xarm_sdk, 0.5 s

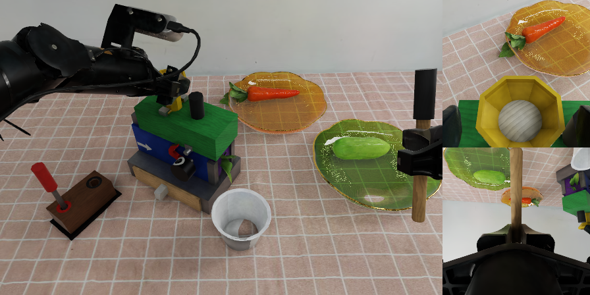R 277 -205 270, 84 13 -53, -15 99 0, 13. L 463 119 237, 70 -42 -57, -52 -86 0, 75. Camera 13 19 529, 70 1 -71, -1 -100 -3
right.set_servo_cartesian([276.8, -204.8, 270.2, 179.7, 57.9, -171.5])
right.set_gripper_position(107)
left.set_servo_cartesian([462.6, 119.1, 236.7, -179.5, -55.2, -31.4])
left.set_gripper_position(625)

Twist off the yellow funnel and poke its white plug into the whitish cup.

right.set_servo_cartesian([276.7, -204.6, 270.1, 179.7, 57.8, -171.4])
right.set_gripper_position(0)
left.set_servo_cartesian([472.8, 112.9, 229.6, -179.6, -55.4, -31.4])
left.set_gripper_position(632)
